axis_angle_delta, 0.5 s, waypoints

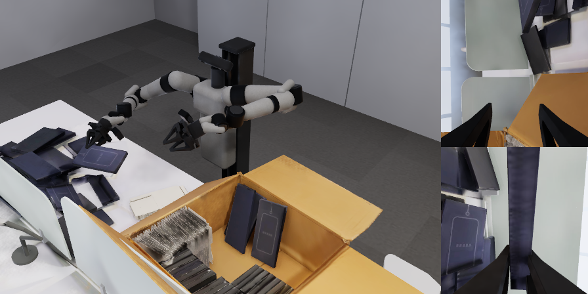R 628 -129 237, 89 32 -34, 37 -3 93, 14. L 514 232 364, 71 -51 -48, -52 7 -85, 45. Base. Camera 1350 1277 1263, -60 -57 -56, -69 72 0

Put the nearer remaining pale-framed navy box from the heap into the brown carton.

right position: 2.4 5.4 4.0; rotation: 0.22 0.15 0.96 12.1; gripper: 0.9
left position: 3.1 -4.7 -1.7; rotation: -0.51 -0.66 -0.55 9.4; gripper: 4.5
base: 0.0 0.0 0.0
